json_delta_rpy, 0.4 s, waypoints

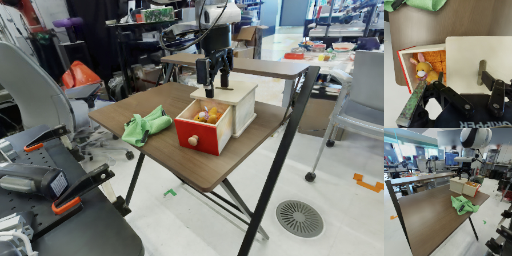R 705 -92 117, 0 0 -100, 98 22 0, 81. Camera 305 -459 323, 54 67 -50, 74 -67 -9

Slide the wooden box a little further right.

{"arm": {"position": {"x": -1.8, "y": 0.2, "z": -9.6}, "rotation": {"roll": 0.1, "pitch": 0.1, "yaw": 0.0}}}
